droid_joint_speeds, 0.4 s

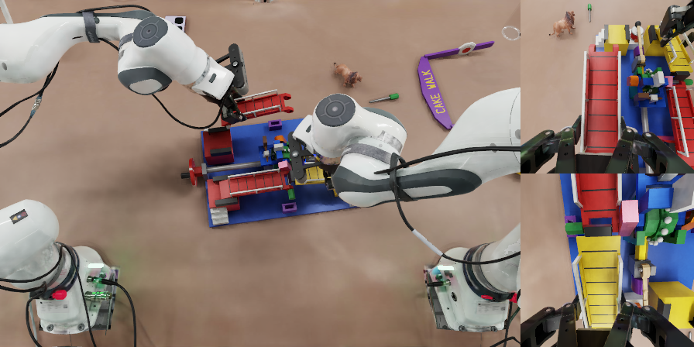R joints 66 1 -9 -142 -9 138 -33, 254 -159 119, 3 -13 -99, 99 14 1, 52. L joints 38 67 -88 -127 75 131 -7, 409 77 184, 6 -43 -90, -99 -15 1, 52. Camera -94 15 1027, 35 1 -94, 1 -100 -1

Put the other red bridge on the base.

[0.00, 0.00, 0.00, 0.00, 0.00, 0.00, 0.00, 0.85, 0.00, 0.00, 0.00, 0.00, 0.00, 0.00, 0.00, 0.86]
